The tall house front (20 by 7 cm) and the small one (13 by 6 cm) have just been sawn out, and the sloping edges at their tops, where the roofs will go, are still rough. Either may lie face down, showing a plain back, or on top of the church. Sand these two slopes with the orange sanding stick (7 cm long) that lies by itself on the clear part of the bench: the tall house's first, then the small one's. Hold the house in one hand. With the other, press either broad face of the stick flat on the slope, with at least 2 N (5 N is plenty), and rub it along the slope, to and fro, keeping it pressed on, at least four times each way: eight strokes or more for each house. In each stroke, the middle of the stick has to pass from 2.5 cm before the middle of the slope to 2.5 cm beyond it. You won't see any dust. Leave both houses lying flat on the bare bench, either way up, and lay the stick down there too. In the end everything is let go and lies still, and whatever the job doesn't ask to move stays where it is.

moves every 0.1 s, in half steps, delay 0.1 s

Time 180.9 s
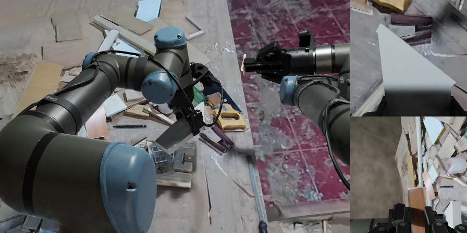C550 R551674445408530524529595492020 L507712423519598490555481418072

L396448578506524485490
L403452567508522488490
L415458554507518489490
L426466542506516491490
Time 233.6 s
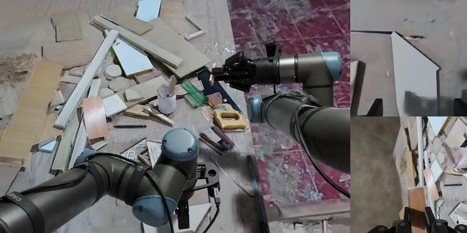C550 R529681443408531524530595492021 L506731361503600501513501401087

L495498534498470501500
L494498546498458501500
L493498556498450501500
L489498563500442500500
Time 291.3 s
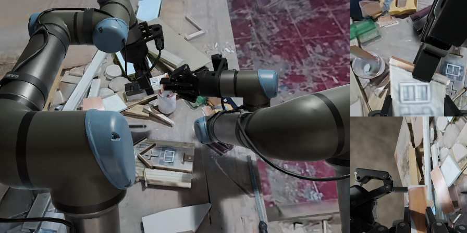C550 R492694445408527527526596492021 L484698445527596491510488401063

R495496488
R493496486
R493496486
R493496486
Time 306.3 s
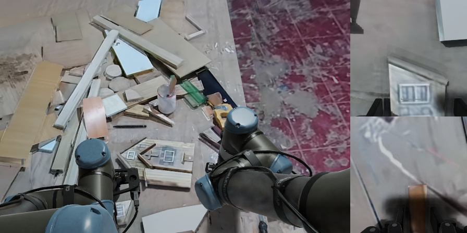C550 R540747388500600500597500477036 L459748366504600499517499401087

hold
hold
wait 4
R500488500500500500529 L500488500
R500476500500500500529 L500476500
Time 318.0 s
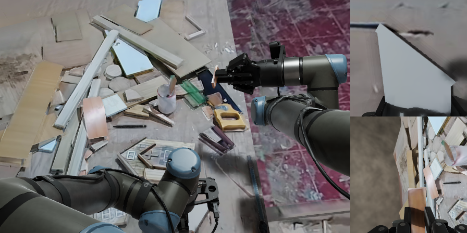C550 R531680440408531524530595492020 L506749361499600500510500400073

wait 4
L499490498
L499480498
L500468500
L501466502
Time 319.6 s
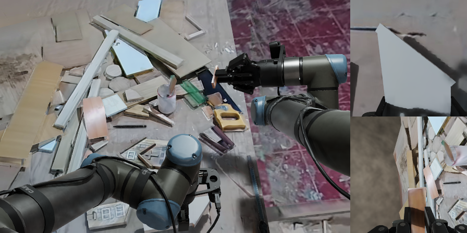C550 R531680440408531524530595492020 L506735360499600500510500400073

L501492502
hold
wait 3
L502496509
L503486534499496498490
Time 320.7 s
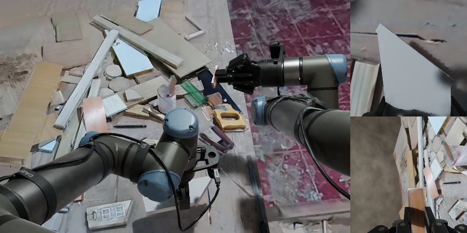C550 R531680440408531524530595492020 L506727378504600496515496401073

L474430671492484485490
L460426678493482481490
L446426676493482481490
L432426666493482481490
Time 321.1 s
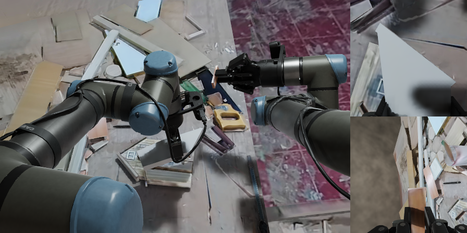C550 R531680440408531524530595492020 L500714409515599492525489404073

L424430649494484484490
L424438629496484484490
L432448606497486487490
L444462578499490489490
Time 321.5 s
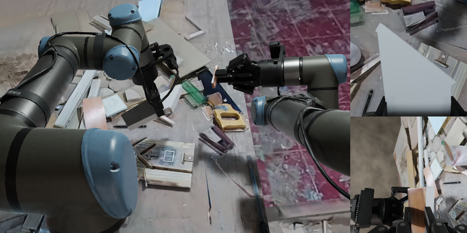C550 R531680440408531524530595492020 L487702434526596492534483407073

L464476548500494494490
L482492520
L497498505
hold
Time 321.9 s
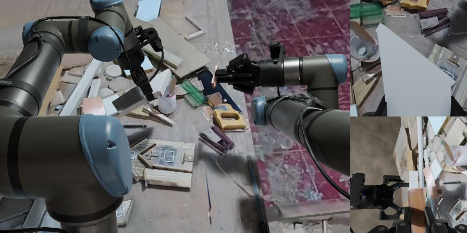C550 R531680440408531524530595492020 L482699440528596492535482408073

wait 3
R485506502
R447520504
R397538507499498498490
R358548503
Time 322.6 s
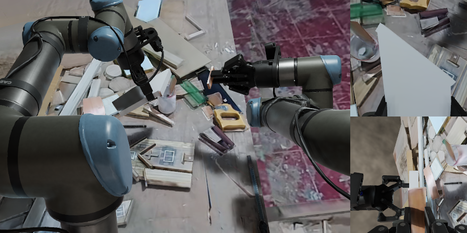C550 R523683441408531524530595492020 L482699440529596492535482408073

R345548497500500500490
R361538491501502504490
R405524491
R456512494
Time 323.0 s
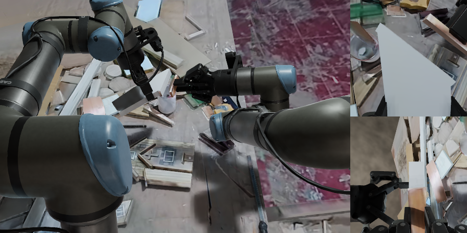C550 R498691439408530524529595492020 L482699440529596492535482408073

R490502499
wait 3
R491502502
R483506502
R479506502
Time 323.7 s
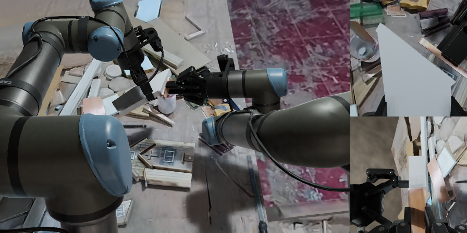C550 R495691439408530524529595492020 L482699440529596492535482408073

R482504504
R489502503
R493502502
R496500501
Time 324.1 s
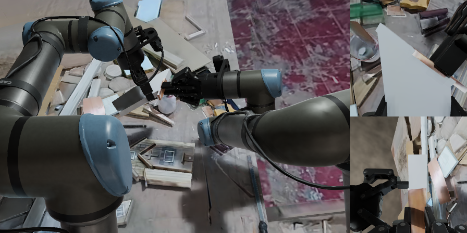C550 R493692440408530524529595492020 L482699440529596492535482408073

R496500501
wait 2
R498498506
R500500508
R501500511
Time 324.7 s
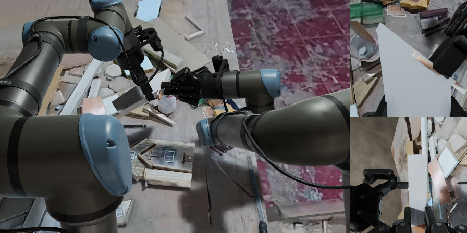C550 R493692441408530524529595492020 L482699440528596492536482408073

R503502511
R503500511
R503500511
R502500509
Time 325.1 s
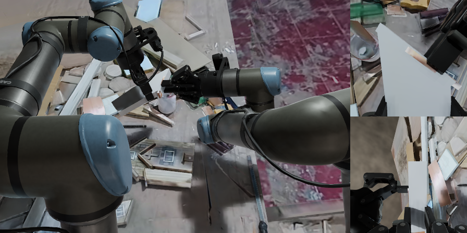C550 R493692442408530524529595492020 L482699440528596492536482408073

R503500511
R503500511
R503500511
R501502511
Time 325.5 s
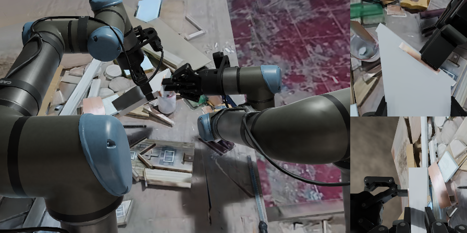C550 R494692444408530524529595492020 L482699440528596492536482408073

R501502511
R503502511
R503500511
R503500511
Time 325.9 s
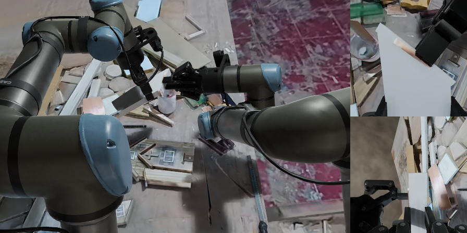C550 R494692446408530524529595492020 L482699440528596492536482408073

R501500511
R501502511
R501502511
R503502511
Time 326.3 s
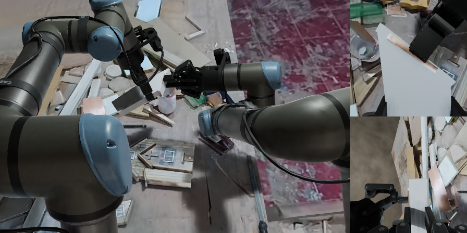C550 R495692448408530524529595492020 L482699440528596492536482408073

R503502511
R503502511
R501502511
R501500511
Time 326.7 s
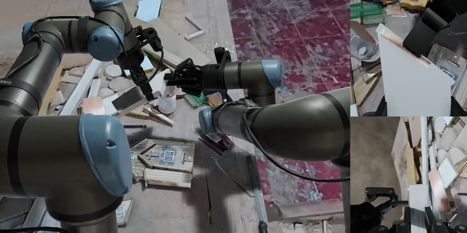C550 R495692450408530524529595492020 L482699440528596492536482408073

R501500511
R501502511
R502502509
R502502509
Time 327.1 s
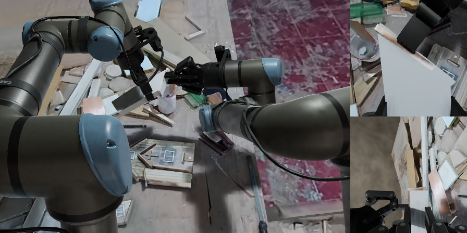C550 R495692451408530524529595492020 L482699440528596492536482408073

R502502507
R500500506
R500500506
R500500506
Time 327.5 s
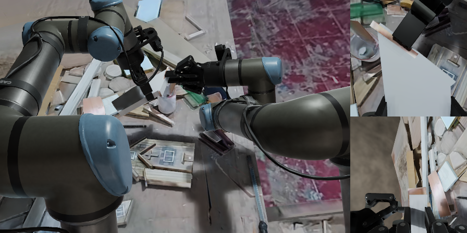C550 R496692452408530524529595492020 L482699440528596492536482408073

R500502506
R500502506
R500502506
R500502506
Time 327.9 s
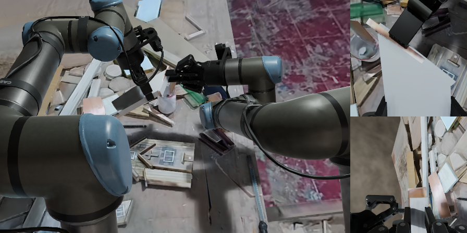C550 R496692453408530524529595492021 L482699440528596492536482408073

R501502504
R500500506
R501500504
R501500504
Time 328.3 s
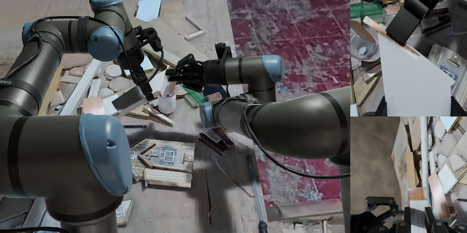C550 R496692454408530524529595492021 L482699440528596492536482408073

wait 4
R499502496
R496500491
R495500486
R493498486
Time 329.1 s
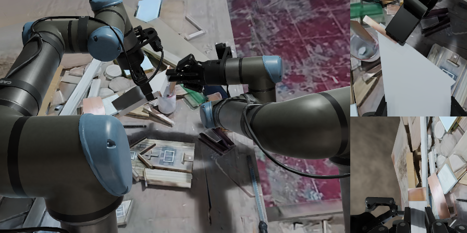C550 R496693454408530524529595492021 L482699440528596492536482408073

R492498485
R492498483
R492498483
R492498483
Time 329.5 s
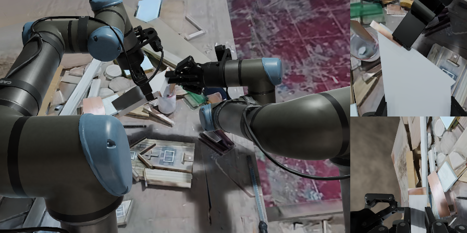C550 R496693451408530524529595492020 L482699440528596492536482408073

R492496483
R492496483
R492496483
R492498483
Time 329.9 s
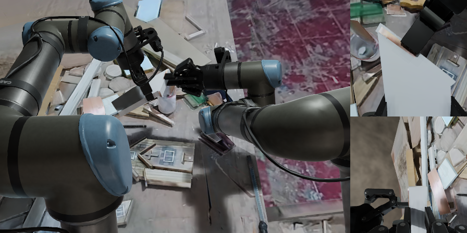C550 R495693449408530524529595492020 L482699440528596492536482408073

R493498481
R494498484
R494498484
R494498484
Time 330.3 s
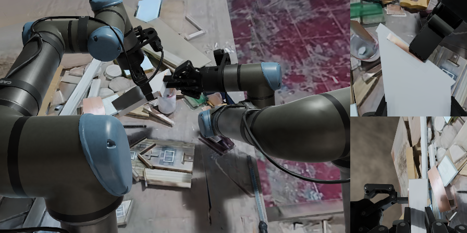C550 R494693447408530524529595492020 L482699440528596492536482408073

R492498483
R492498485
R493496486
R493496486
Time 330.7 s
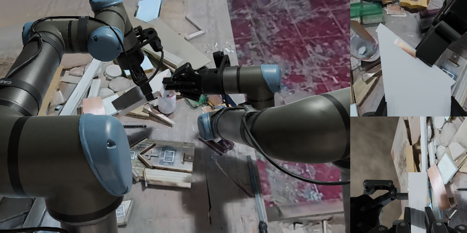C550 R494693445408530524529595492021 L482699440528596492536482408073

R493496486
R493498488
R495498488
R495498488
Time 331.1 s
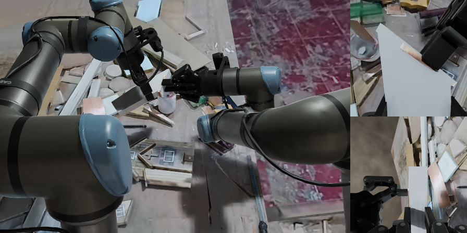C550 R493693443408530524529595492021 L482699440528596492536482408073

R494498490
R494498490
R494498490
R494498490
